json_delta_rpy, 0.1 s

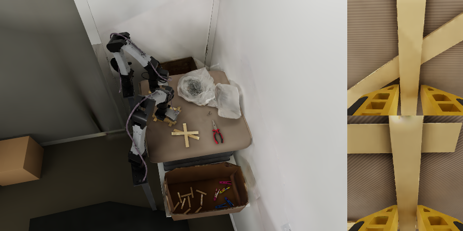R 194 -18 21, -7 3 -100, -57 -82 2, 18. L 183 216 12, -1 0 -100, -6 -100 0, 23. Camera 107 -809 1262, 11 53 -84, 98 -21 0

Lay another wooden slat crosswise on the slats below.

{"right": {"rotation": {"roll": 0.1, "pitch": -0.1, "yaw": -0.5}, "grip": 0.34}, "left": {"position": {"x": 0.4, "y": -0.2, "z": 0.7}, "rotation": {"roll": -0.2, "pitch": -0.3, "yaw": -0.1}, "grip": 0.15}}
